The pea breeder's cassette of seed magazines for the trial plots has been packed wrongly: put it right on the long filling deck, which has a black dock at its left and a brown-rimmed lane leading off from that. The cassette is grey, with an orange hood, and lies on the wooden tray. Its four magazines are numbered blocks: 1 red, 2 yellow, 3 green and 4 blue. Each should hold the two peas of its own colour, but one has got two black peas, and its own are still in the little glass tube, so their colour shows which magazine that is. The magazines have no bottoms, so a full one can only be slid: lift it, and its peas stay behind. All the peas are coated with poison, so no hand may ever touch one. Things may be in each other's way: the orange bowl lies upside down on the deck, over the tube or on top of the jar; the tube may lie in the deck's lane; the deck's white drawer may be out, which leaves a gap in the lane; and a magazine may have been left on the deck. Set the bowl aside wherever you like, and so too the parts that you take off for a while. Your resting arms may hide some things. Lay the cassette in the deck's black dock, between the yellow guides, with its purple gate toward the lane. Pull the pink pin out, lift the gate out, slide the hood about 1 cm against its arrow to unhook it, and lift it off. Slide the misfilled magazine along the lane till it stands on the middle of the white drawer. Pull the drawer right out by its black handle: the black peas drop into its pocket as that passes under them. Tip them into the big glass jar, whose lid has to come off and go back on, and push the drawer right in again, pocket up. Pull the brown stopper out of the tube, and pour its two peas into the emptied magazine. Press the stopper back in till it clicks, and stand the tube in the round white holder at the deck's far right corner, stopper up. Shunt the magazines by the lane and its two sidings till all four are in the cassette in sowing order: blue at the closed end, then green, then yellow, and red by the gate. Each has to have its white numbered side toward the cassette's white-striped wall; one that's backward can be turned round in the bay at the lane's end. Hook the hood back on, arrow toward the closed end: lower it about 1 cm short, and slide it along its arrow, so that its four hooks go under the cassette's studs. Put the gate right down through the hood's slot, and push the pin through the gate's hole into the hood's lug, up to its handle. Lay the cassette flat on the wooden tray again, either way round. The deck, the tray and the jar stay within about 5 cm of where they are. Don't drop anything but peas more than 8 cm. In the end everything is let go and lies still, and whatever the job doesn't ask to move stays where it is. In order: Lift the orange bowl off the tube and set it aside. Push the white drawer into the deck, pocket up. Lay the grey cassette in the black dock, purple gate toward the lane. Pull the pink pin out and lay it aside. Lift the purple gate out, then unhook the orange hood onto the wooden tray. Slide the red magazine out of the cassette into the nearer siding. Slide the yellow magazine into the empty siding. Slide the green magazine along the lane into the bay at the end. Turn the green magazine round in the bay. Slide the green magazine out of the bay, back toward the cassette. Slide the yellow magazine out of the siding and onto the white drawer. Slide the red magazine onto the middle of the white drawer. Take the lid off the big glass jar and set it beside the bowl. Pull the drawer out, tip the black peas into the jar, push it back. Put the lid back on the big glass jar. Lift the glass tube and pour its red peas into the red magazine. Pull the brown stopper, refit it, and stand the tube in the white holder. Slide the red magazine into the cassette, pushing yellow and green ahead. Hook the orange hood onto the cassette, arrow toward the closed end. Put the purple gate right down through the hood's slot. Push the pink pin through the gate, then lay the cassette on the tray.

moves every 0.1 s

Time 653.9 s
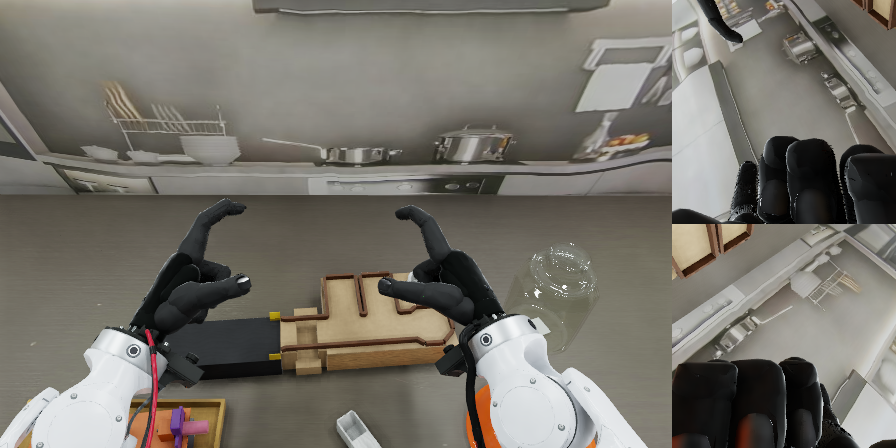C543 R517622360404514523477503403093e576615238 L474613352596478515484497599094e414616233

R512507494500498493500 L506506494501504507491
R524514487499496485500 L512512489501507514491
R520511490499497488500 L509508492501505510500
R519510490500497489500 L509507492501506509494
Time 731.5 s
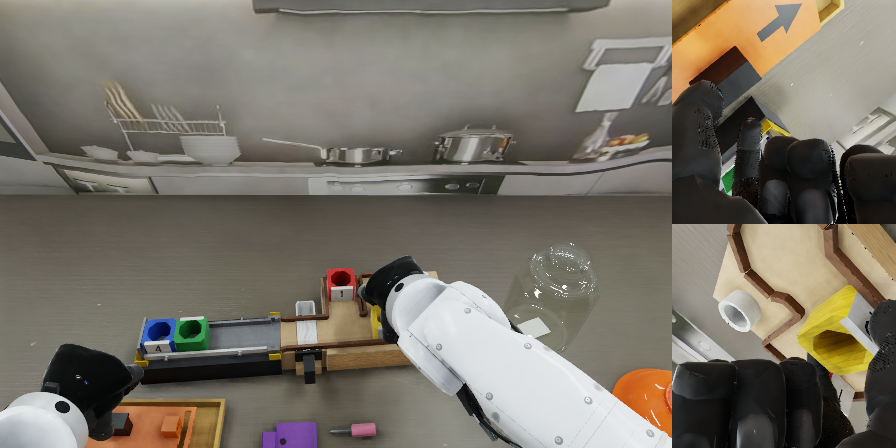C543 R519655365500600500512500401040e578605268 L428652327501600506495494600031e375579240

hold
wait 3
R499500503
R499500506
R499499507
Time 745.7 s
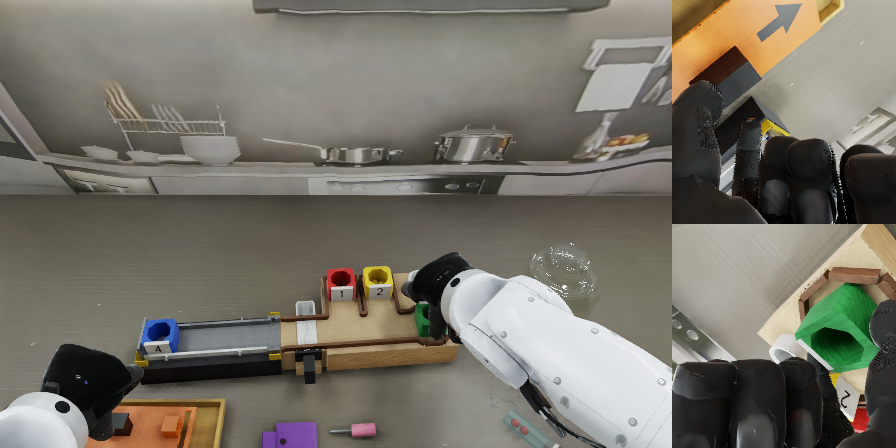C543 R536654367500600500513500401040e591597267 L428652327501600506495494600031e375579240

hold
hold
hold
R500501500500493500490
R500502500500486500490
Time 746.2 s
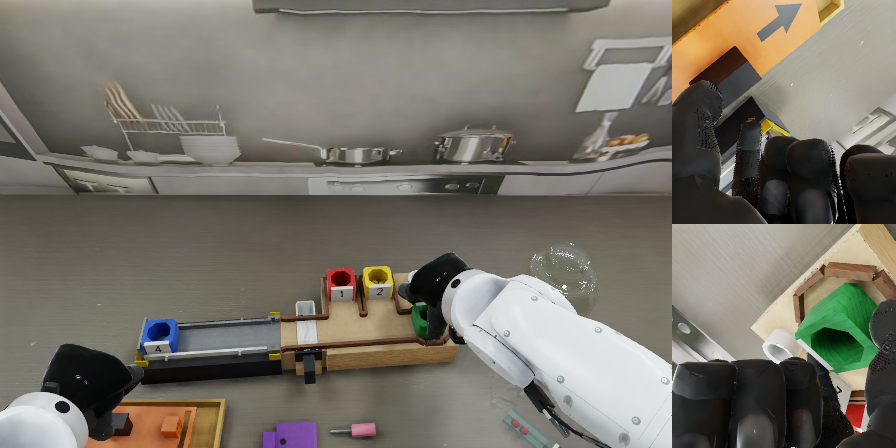C543 R535654367500600500520500402040e591597267 L428652327501600506495494600031e375579240

R504501501501484499490
R504500502501484499490
R503500502500484499490
R504500502500484499490
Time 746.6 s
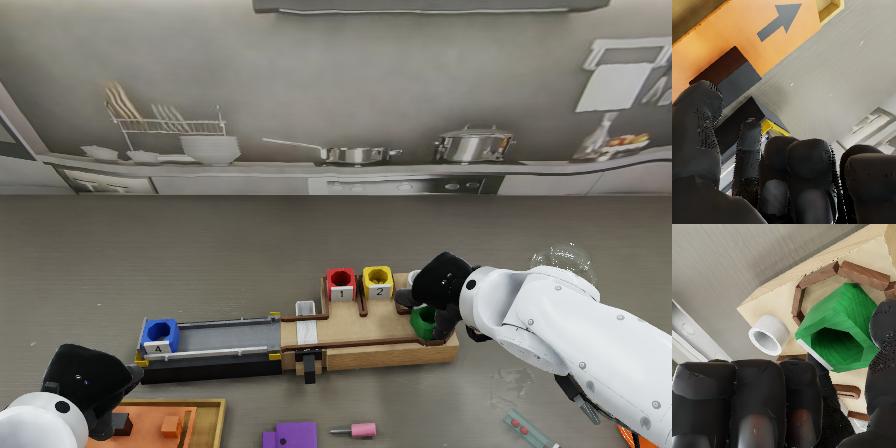C543 R535655367500600500544500410040e594593268 L428652327501600506495494600031e375579240

R504500503500484499490
R504500503500484499490
R503500503500484499490
R503500502500484500490
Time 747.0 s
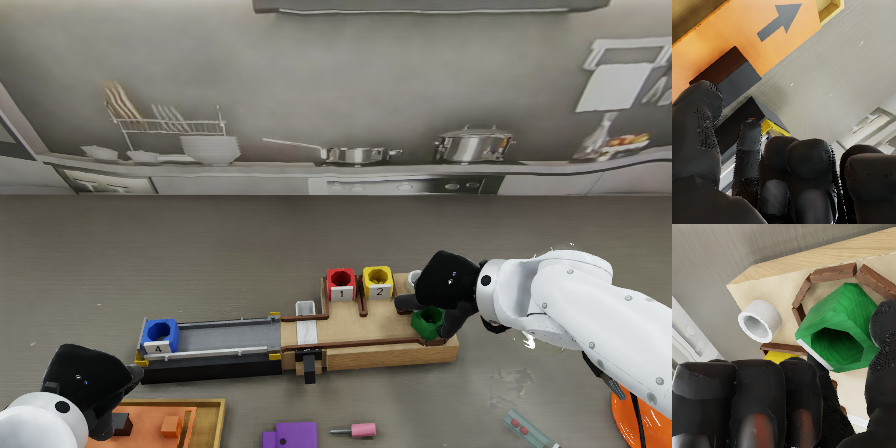C543 R535655367500600500565500424040e594590272 L428652327501600506495494600031e375579240

R502500503500484500490
R502500503500484499490
R501500503500484499490
R501500503500484499490
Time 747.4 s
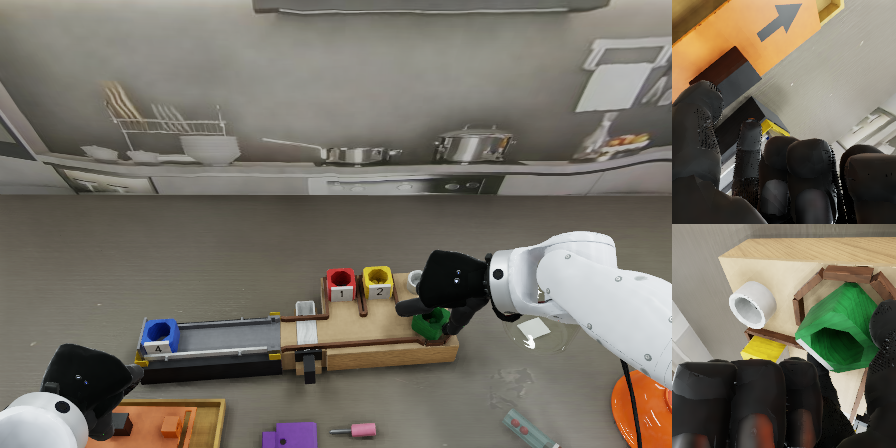C543 R535655367500600500582500442040e592587278 L428652327501600506495494600031e375579240

R501500503500492500520
R502500503500499500520
R500500500500500500516
hold
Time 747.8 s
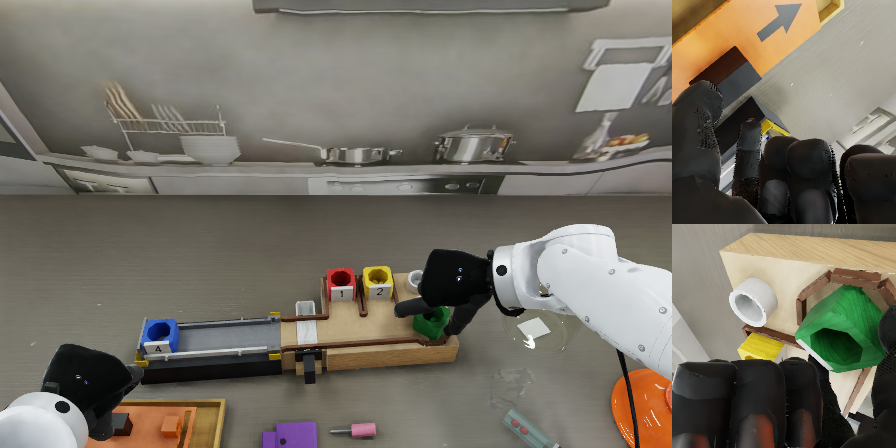C543 R536655368500600500584500446052e591586280 L428652327501600506495494600031e375579240

hold
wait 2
R500491500501508499500
R500482500501516500500
R499484498501518501500
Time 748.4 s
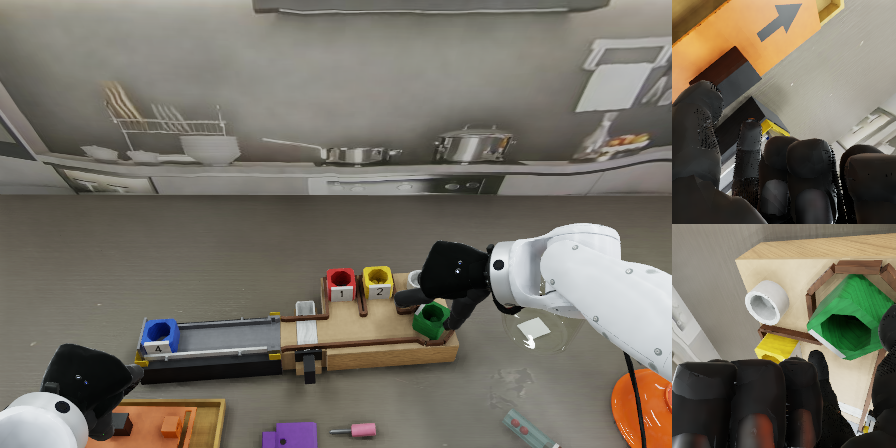C543 R536651368500600500577500436052e594586276 L428652327501600506495494600031e375579240

R499493497500518500500
R498499496500518500500
R498500497500518501500
R499500497500518501500
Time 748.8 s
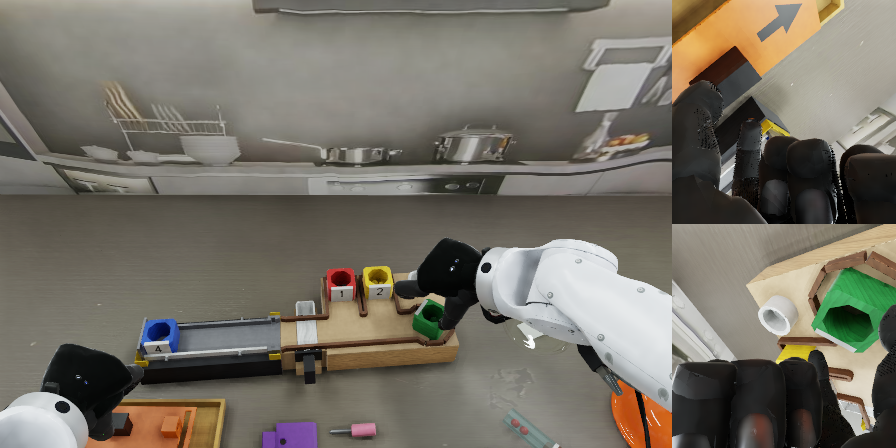C543 R536649368500600500553500415052e596590270 L428652327501600506495494600031e375579240

R499500497500519500500
R498500497500519500500
R496500497500518501500
R496500497500518501500
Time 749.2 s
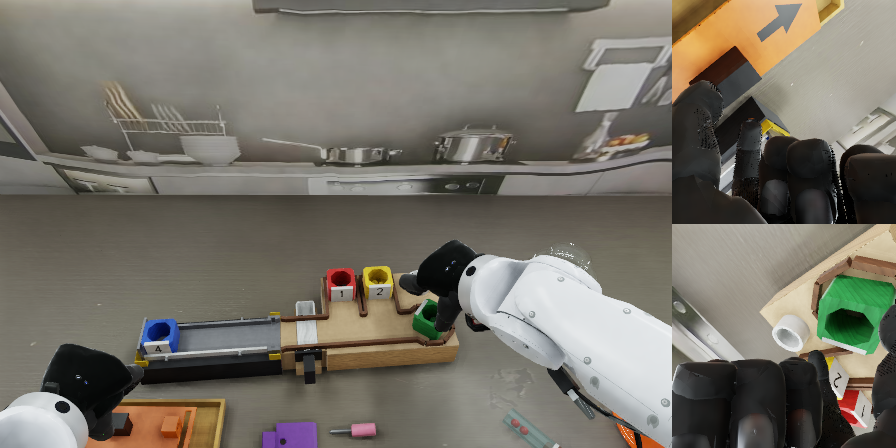C543 R537649367501600500526500404052e594594268 L428652327501600506495494600031e375579240

R496500498500518501500
R496500498500518501500
R496500498500518501500
R496500499500518501500
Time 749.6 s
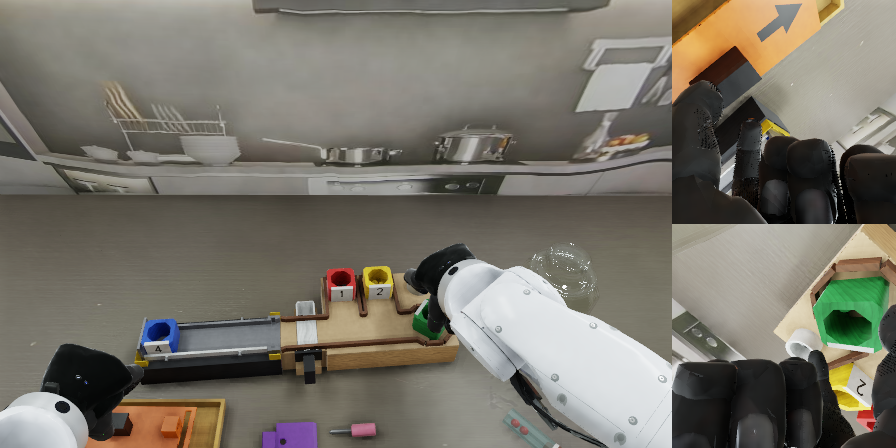C543 R537649367501600500502500400052e590597268 L428652327501600506495494600031e375579240

R496500499500519501500
R497500499501519501500
R497501499500518500500
R497504498499518500500
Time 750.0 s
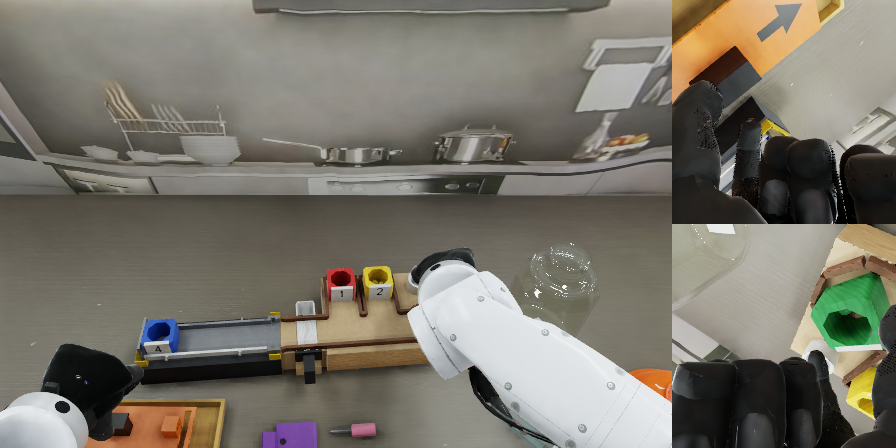C543 R536649367501600500471500404052e582602270 L428652327501600506495494600031e375579240

R496503500500519501500e475510507
R497511500500519501500e472511506
R497519499500518501500
R498517498499511500500
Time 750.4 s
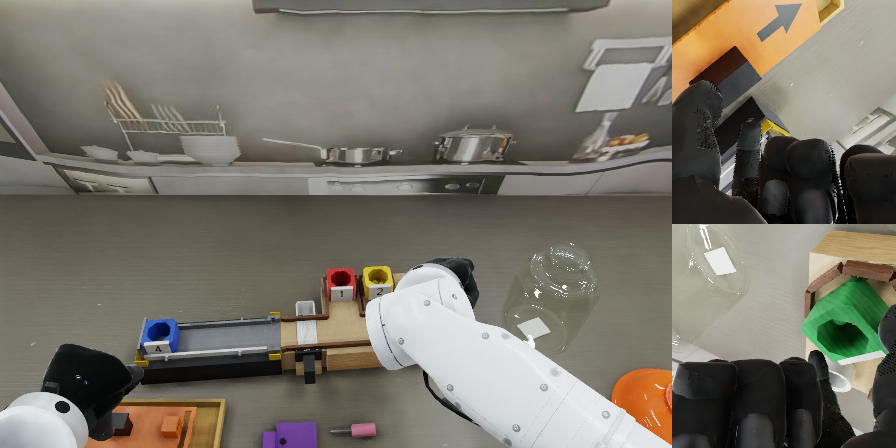C543 R536654367500600501447501415052e573605273 L428652327501600506495494600031e375579240

R498508499499503500460
R500501501500500500460
R500500501501500500465
R500500501501500500465
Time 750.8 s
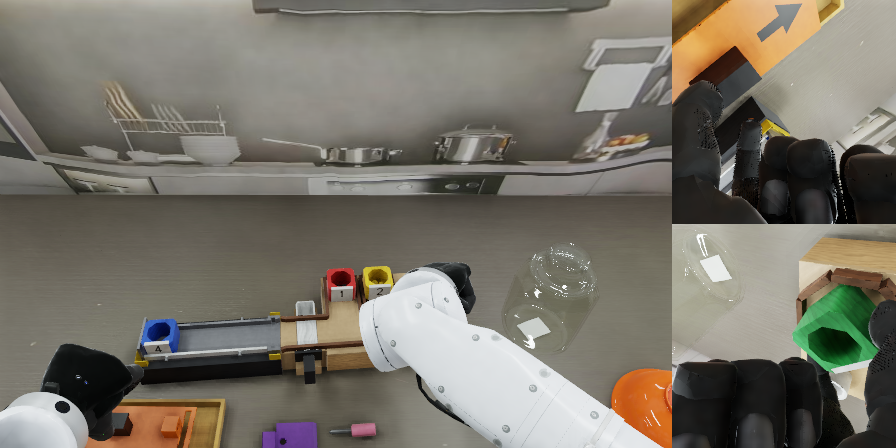C543 R535655366500600500446500416040e571605273 L428652327501600506495494600031e375579240

R501500500500500500465
R501499500500493500490
R501499501500485500490
R504499501501483499490
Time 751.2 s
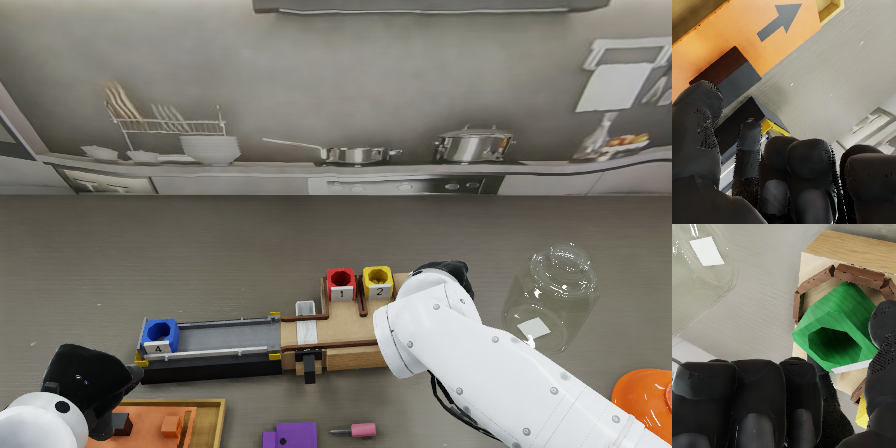C543 R535655367500600500459500409040e575605271 L428652327501600506495494600031e375579240

R504500500501483499490
R503500500500483500490
R503500500500483500490
R504499501500483499490
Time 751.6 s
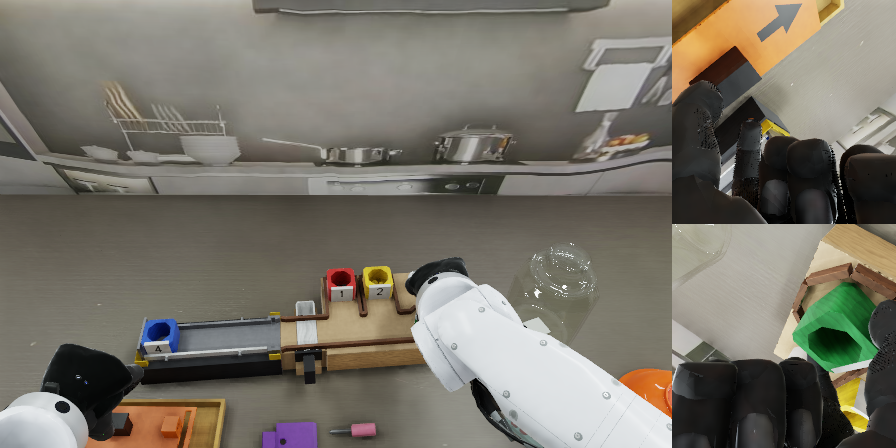C543 R535655367500600500484500401040e583603268 L428652327501600506495494600031e375579240

R504500501500483499490
R503499501501483500490
R504499501501483500490
R504499502500483499490
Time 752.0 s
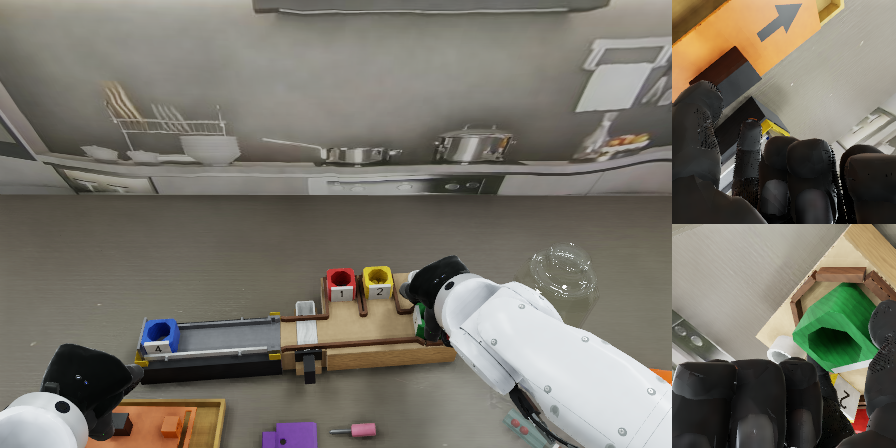C543 R535655366500600500510500401040e589599266 L428652327501600506495494600031e375579240

R504499503500484499490
R503499502500484500490
R504500502500483500490
R504500502501483499490
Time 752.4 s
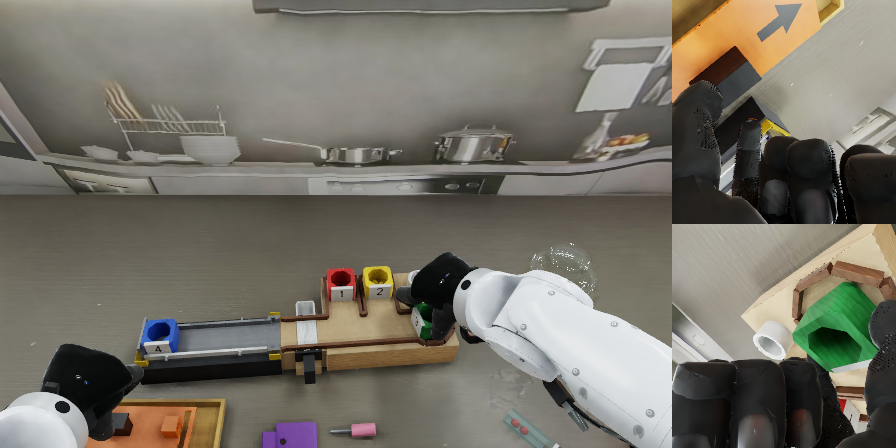C543 R535655367499600500535500407040e593595267 L428652327501600506495494600031e375579240

R504500502501483499490
R503500502500483499490
R505500503500484499490
R504499503500484499490
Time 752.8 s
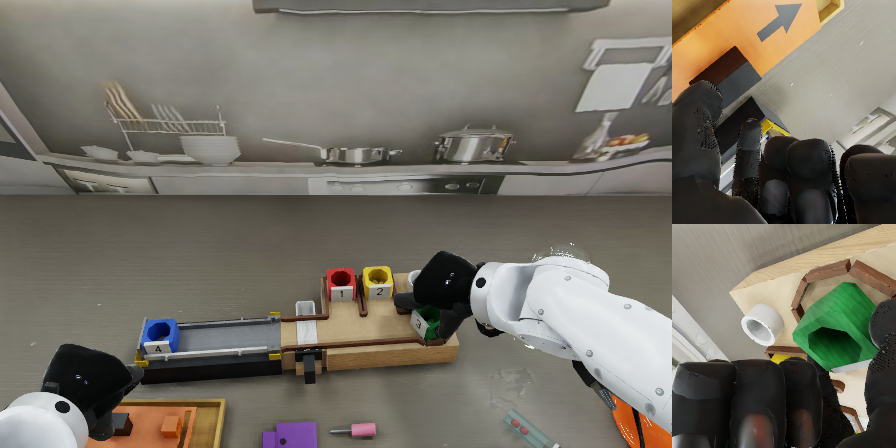C543 R535655367500600500558500419040e594591270 L428652327501600506495494600032e375579240

R504500503500483499490
R503500503500483500490
R502500503500483500490
R501500503500483500490
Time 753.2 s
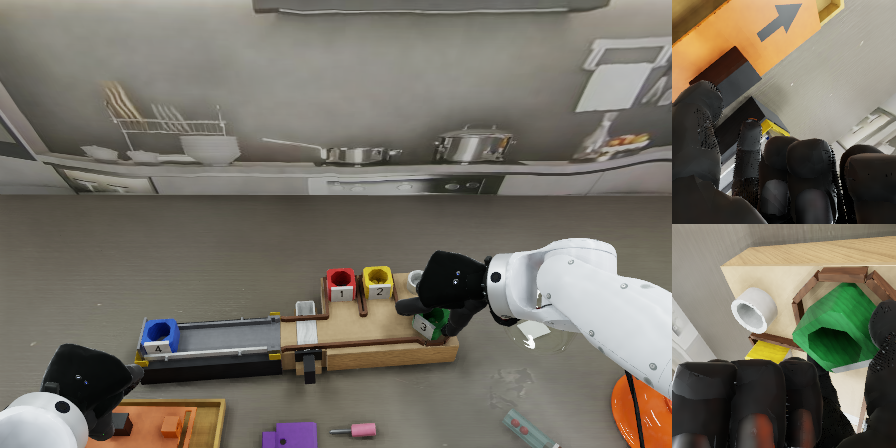C543 R535655367500600500578501437040e593588276 L428652327501600506495494600032e375579240

R501499503500483500490
R501499503500491499520
R501500503500499499520
R499500500500500500516
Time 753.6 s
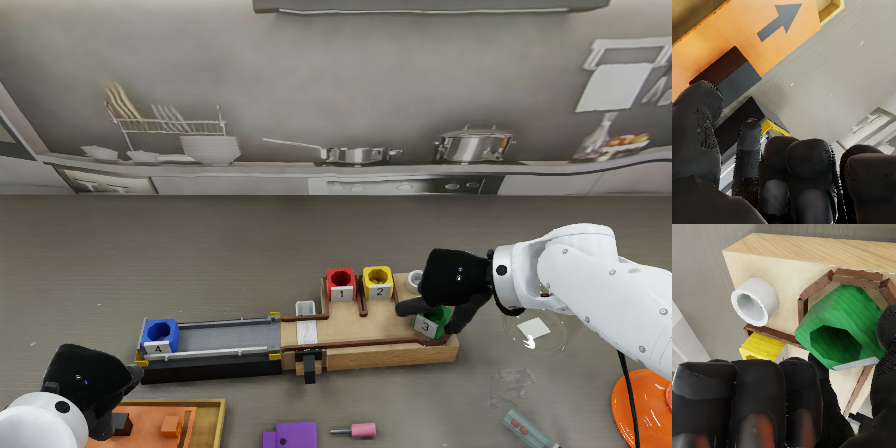C543 R536654368500600501584500446050e591586280 L428652327501600506495494600032e375579240

hold
hold
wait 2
R500492499500508500500
R500482499500516500500
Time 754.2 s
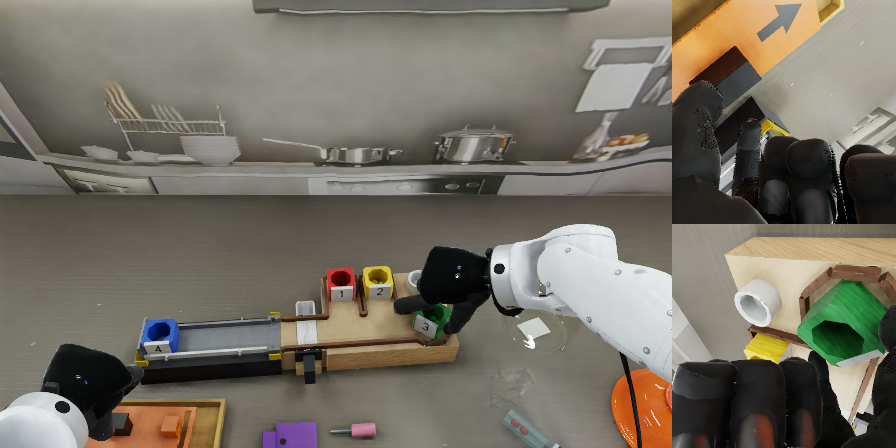C543 R536652368501600500579499439052e592587277 L428652327501600506495494600032e375579240

R500484498501518500500
R499492498501518501500
R499499497500518501500
R500500497500519500500
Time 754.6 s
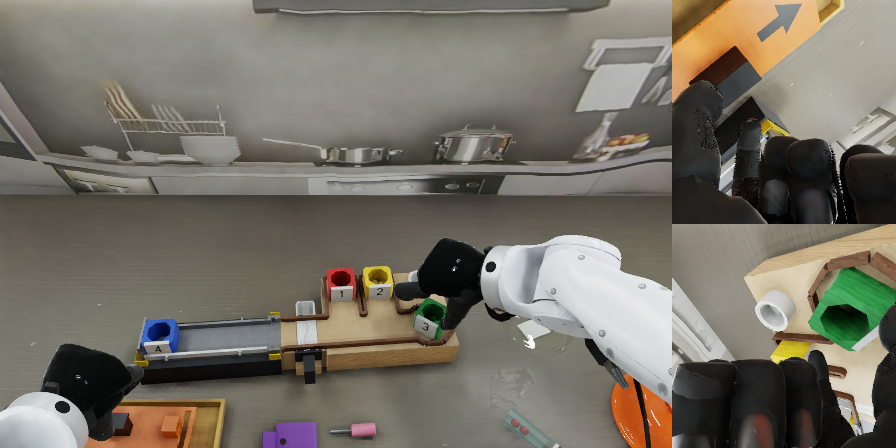C543 R536649368500600501559500419052e596590271 L428652327501600506495494600032e375579240

R500500497500519500500
R499500497500518500500
R499500498500519500500
R496500498500519501500
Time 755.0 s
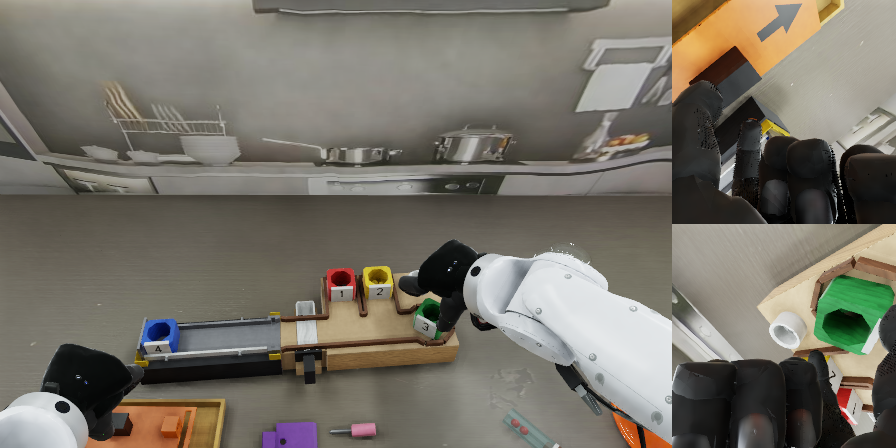C543 R537649368501600501533500406052e595593267 L428652327501600506495494600032e375579240

R496500498500518501500
R497500498500518501500
R497499498500518501500
R497500498500519501500e483515499
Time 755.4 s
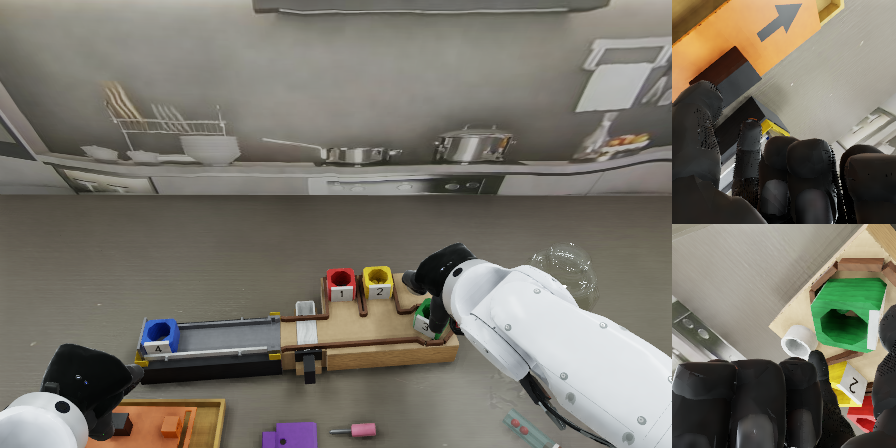C543 R536649367501600500506500400053e591598267 L428652327501600506495494600032e375579240

R497500499500511501500e488511499
R496500499
hold
hold
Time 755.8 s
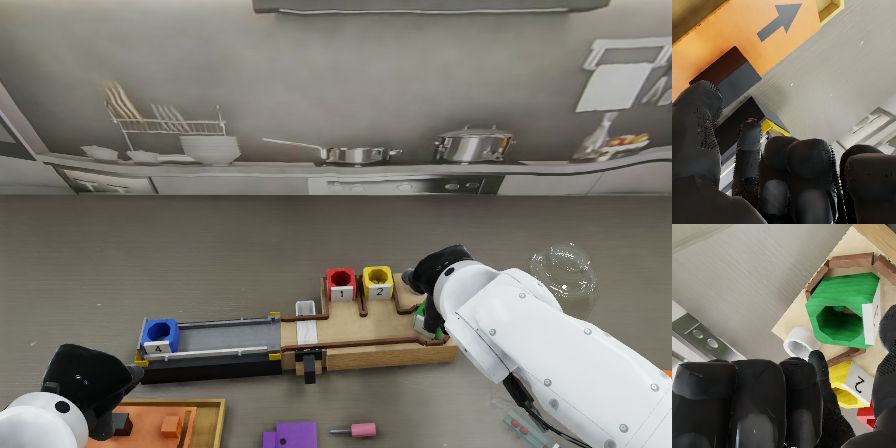C543 R536649367500600500500500400053e588600266 L428652327501600506495494600032e375579240

hold
R501500500500508500500
R500500500500516500500
R497501499500518500500
R497501499500519500500
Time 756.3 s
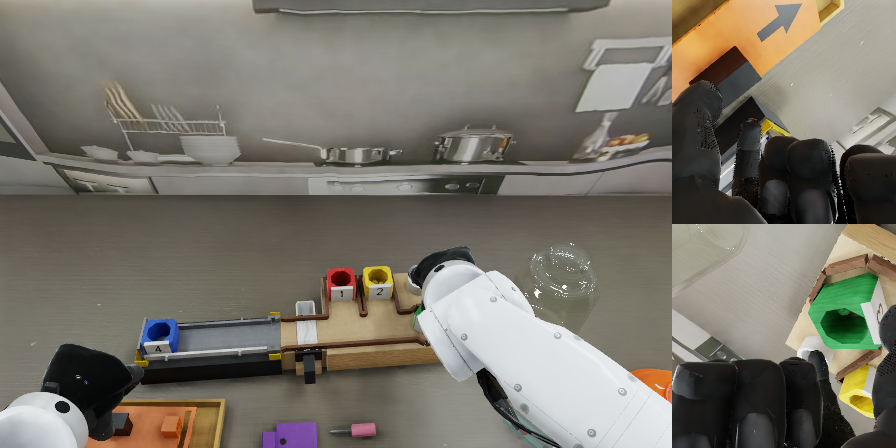C543 R536649367501600500477501403053e583603268 L428652327501600506495494600032e375579240

R497502499500519500500
R497503500500518501500
R497507500500514501500
R498509501500509500500
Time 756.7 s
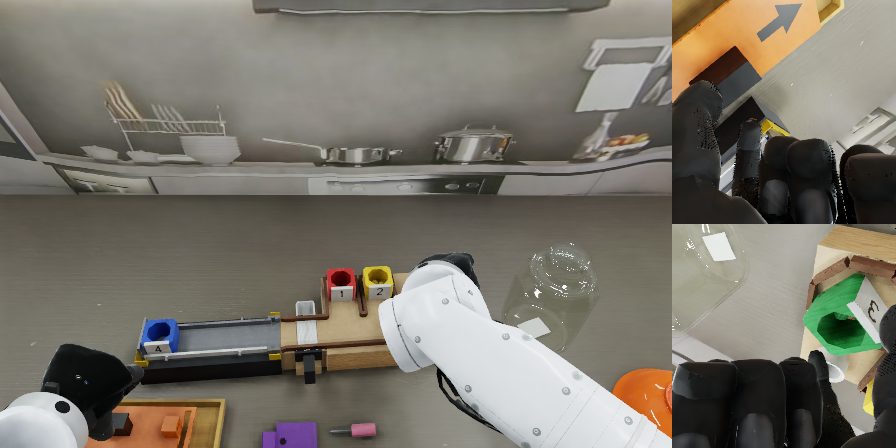C543 R536651366500600501455500411053e575605271 L428652327501600506495494600032e375579240

R499509500500507500500
R500508500500506500500
R500507500500506500500
R500507500500506499500
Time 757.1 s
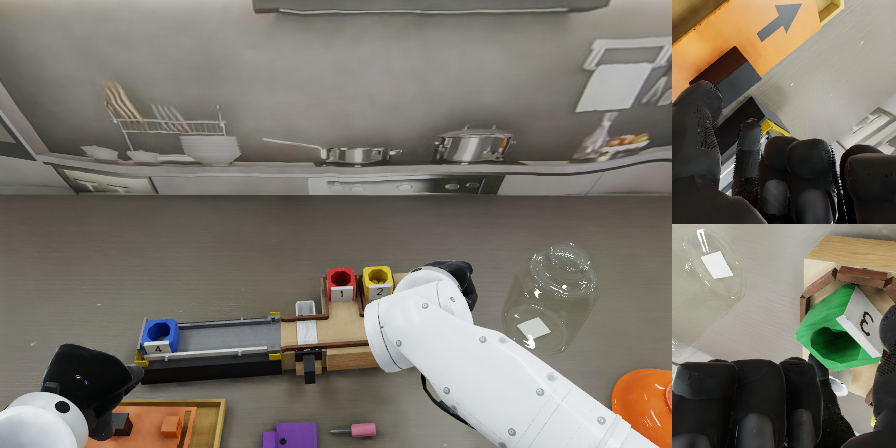C543 R536654366500600501447500415053e571606272 L428652327501600506495494600032e375579240

R499504500500503499460
R499501500500500500460
R501499501500500500464
R501499501500500500464
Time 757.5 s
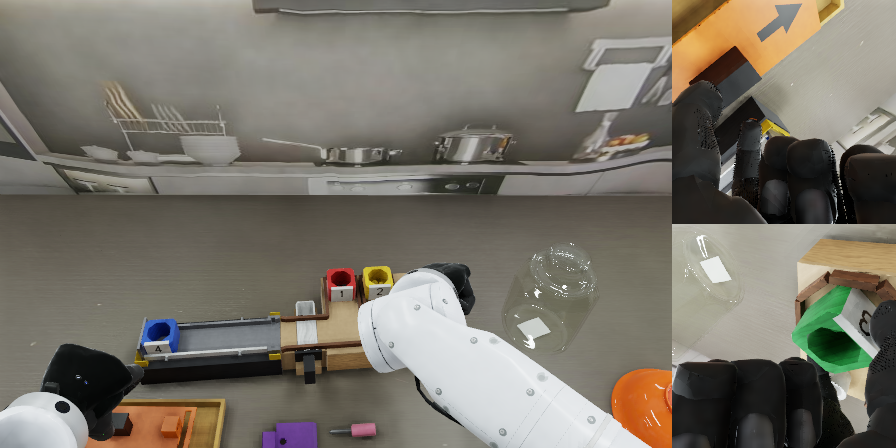C543 R535655366500600500446500416041e571606272 L428652327501600506495494600032e375579240

R502499501500500500464
R502499501500492500490
R502498501500484499490
R505499501501482499490
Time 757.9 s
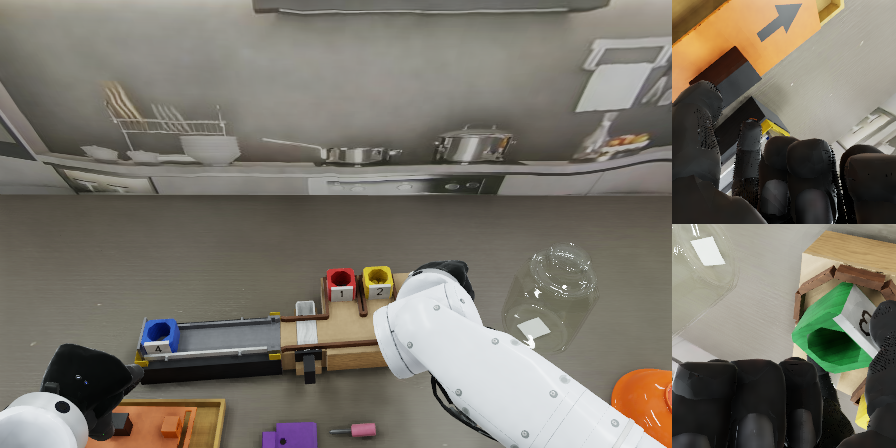C543 R535655366500600500456500410041e574606271 L428652327501600506495494600032e375579240

R504500500501482500490
R504500500500482499490
R504500500500482499490
R504499501501482500490
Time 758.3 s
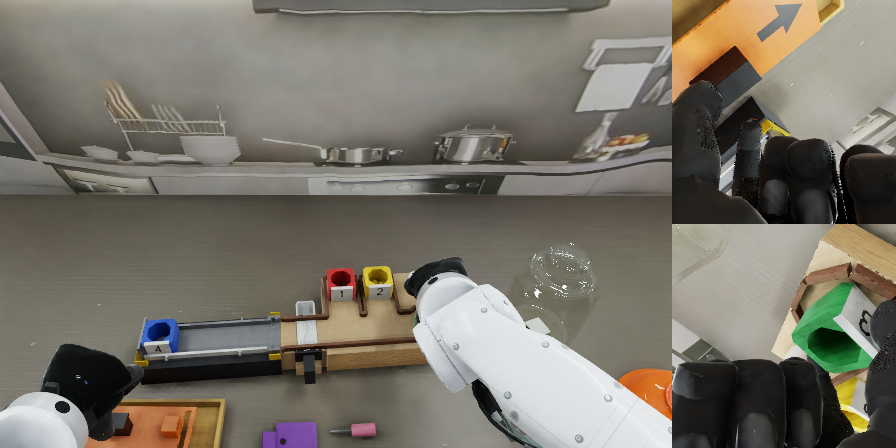C543 R535655367500600500483500401041e582604267 L428652327501600506495494600032e375579240

R505500501500482499490
R504500501500482499490
R504499502501482500490
R505500501500490499490
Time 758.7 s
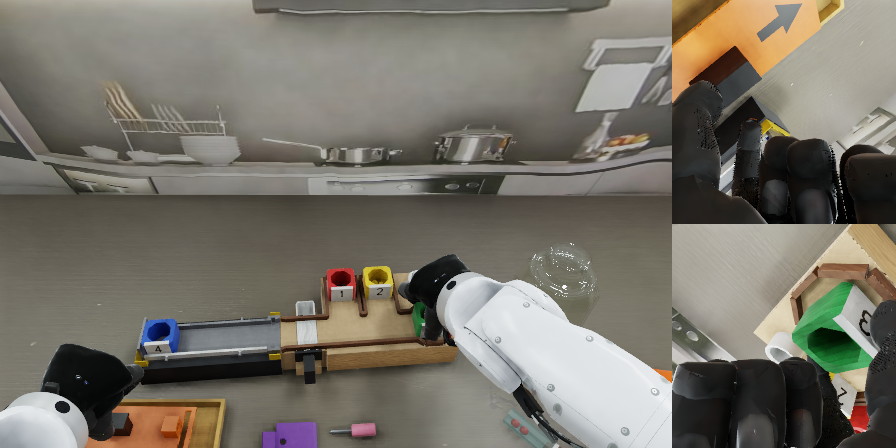C543 R534655367499600501511501401041e589600266 L428652327501600506495494600032e375579240

R505500501
hold
hold
hold
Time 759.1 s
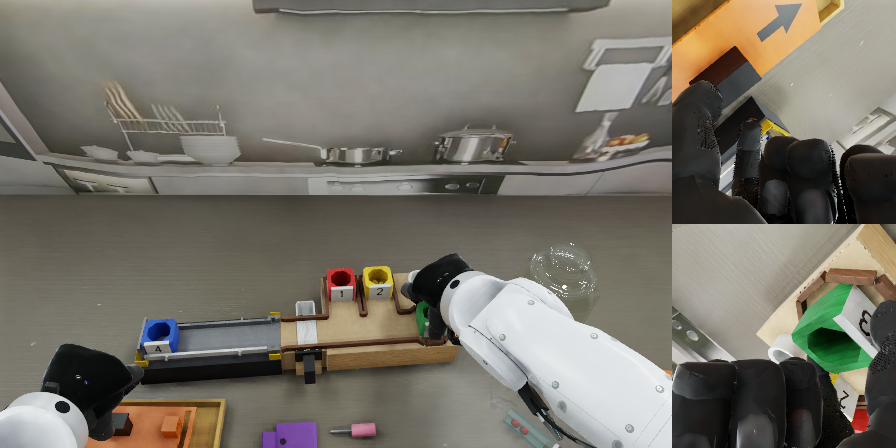C543 R536655367500600500512500401041e590599266 L428652327501600506495494600032e375579240

hold
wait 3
R497500500
R494499500
R480499499
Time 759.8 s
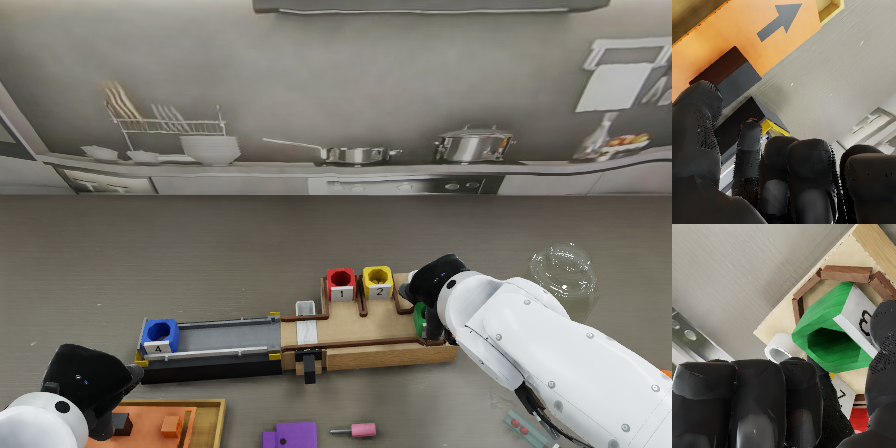C543 R534655367501600500512500401041e588600267 L428652327501600506495494600032e375579240

R469499498
R461499496
R462499497
R465500497
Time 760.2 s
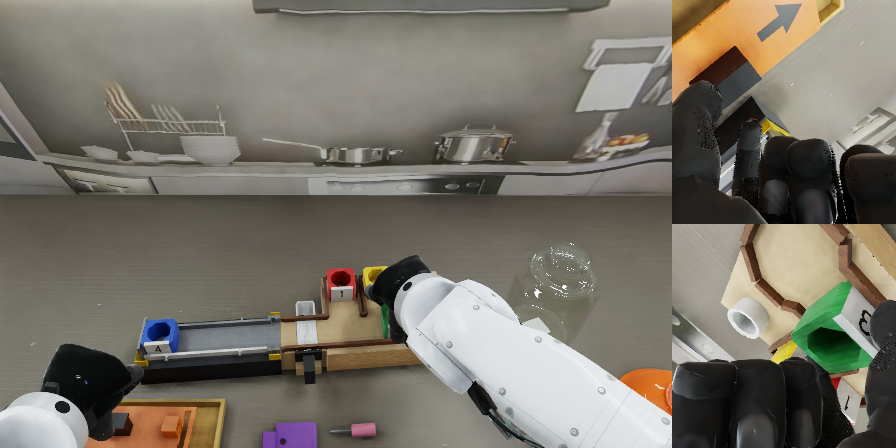C543 R520654366501600500512500401041e581602270 L428652327501600506495494600032e375579240

R471500497
R478500498
R487500499
R489500499
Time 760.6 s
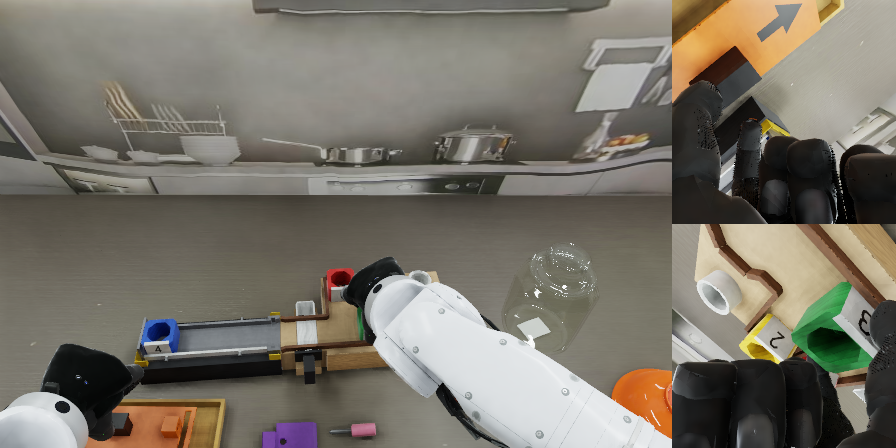C543 R513655365501600500513500401041e577604271 L428652327501600506495494600032e375579240

R489500499
R488499499
R490499499
R491500499
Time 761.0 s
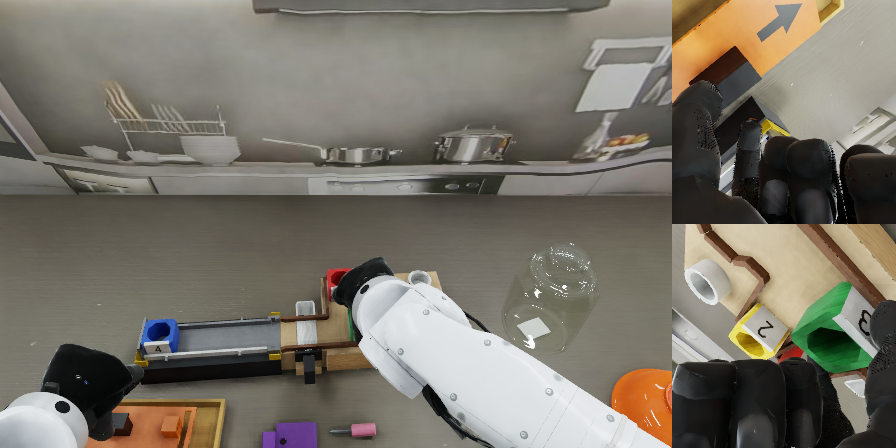C543 R509654364501600500513500401041e574604272 L428652327501600506495494600032e375579240

R491500499
R492500500
R492500500
R495500500
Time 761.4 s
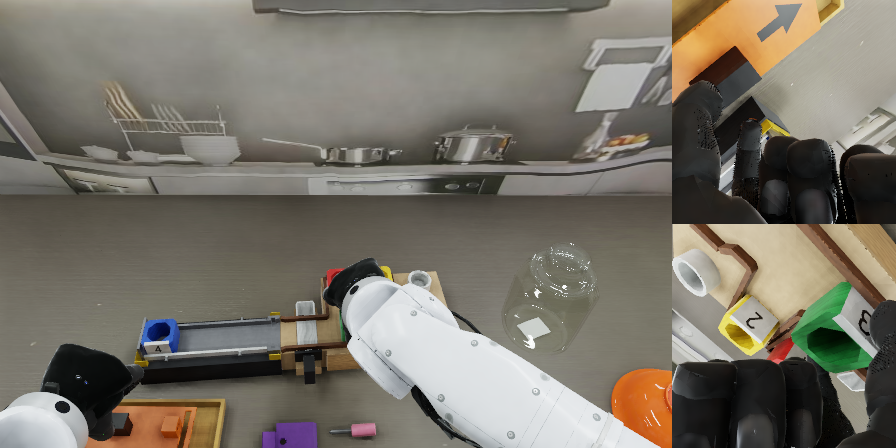C543 R506655364501600500513500401041e572605273 L428652327501600506495494600032e375579240

R498499500
hold
hold
hold
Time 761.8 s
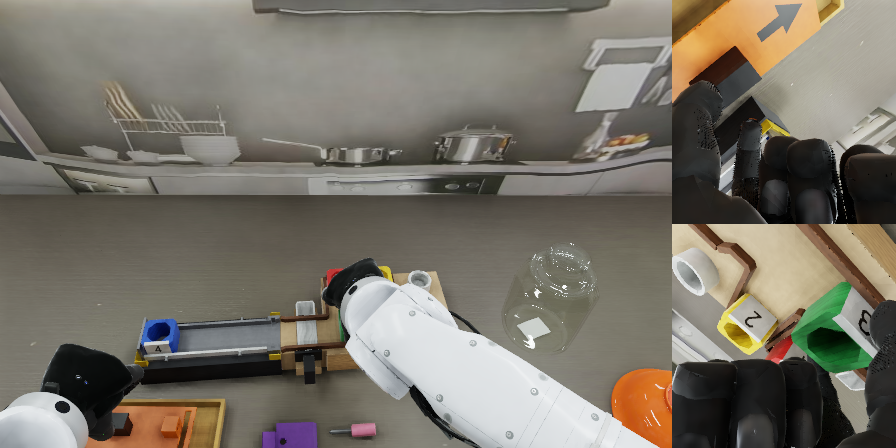C543 R506655364501600500513500401041e572605273 L428652327501600506495494600032e375579240

hold
hold
hold
hold
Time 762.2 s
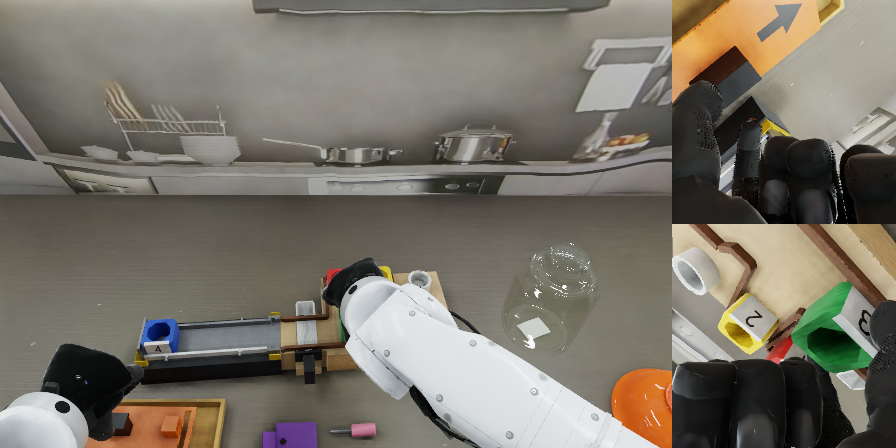C543 R506654364501600500512500401041e572605273 L428652327501600506495494600032e375579240

hold
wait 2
R500500500500500500520
R500500500500500500520
R500500500500500500516
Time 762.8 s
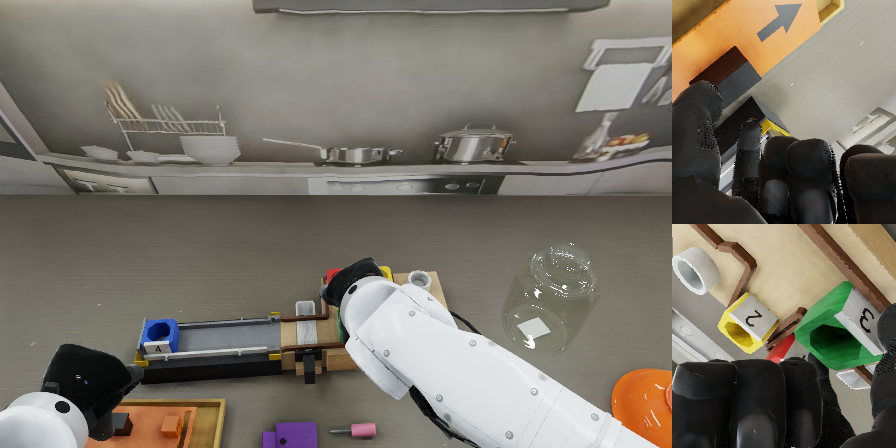C543 R506654364500600500512500401051e572605273 L428652327501600506495494600032e375579240

hold
hold
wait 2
R504484507
R507467513
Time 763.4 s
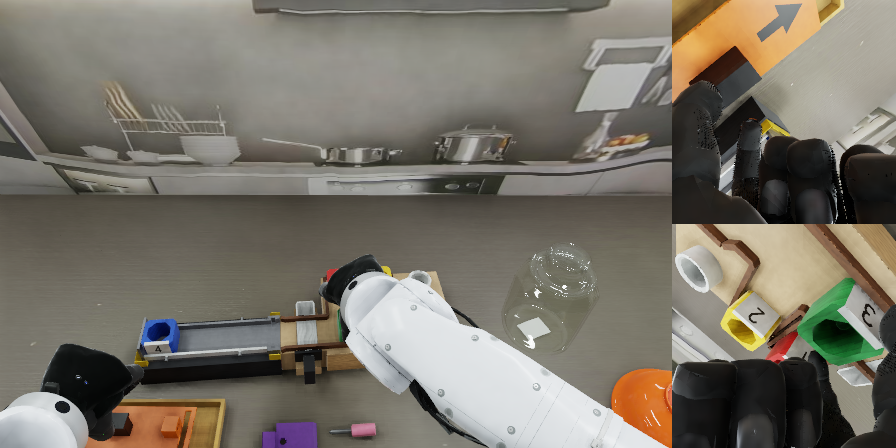C543 R506651365501600499513499401053e572604274 L428652327501600506495494600032e375579240

R514470526502500501505
R517486531502500500505
R519497528
R511498517
